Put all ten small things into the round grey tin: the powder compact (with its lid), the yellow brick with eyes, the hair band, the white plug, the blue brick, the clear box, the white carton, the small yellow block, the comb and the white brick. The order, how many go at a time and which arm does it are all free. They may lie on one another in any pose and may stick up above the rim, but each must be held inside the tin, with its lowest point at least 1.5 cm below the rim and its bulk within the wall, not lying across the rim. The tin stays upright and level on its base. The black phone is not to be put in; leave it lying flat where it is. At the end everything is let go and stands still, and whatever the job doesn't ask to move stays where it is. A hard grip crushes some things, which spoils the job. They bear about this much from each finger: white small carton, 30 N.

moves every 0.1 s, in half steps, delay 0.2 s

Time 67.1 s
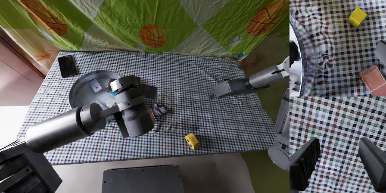C562 R599625320496598520599500516044e632604253 L510626320514588546596500471091e430584251

L589530459503530499500e534494482
L532512483500512500500e514498491
L504502497
hold
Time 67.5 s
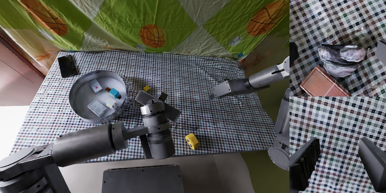C562 R599625320496598520599500516044e632604253 L530633311526587543586500448091e438583247

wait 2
L503512499
L504524497
L504528497
L503524499
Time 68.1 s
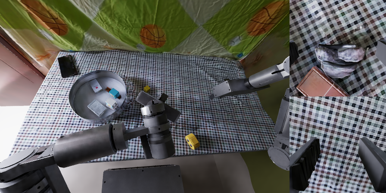C562 R599625320496598520599500516044e632604253 L531635311526587542585500448091e438583246

L501522498e494496508
L501520498e492496511
L496516503
L497516501
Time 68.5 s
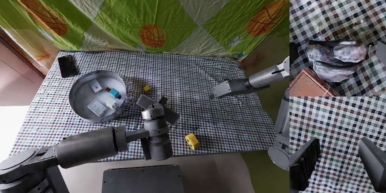C562 R599625320496598520599500516044e632604253 L532641310526587542585500448091e438584246

L500512500
L500508500
L500510500e495494509
L500508500500500500495e494494511
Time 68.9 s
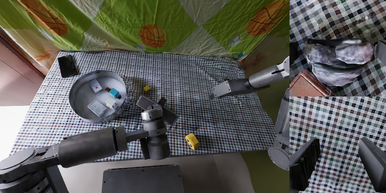C562 R599625320496598520599500516044e632604253 L531643311526587542585500448091e438584246

L498500504502500501495
L500500500500500500491
L500500500500500500491
L500500500500500500491
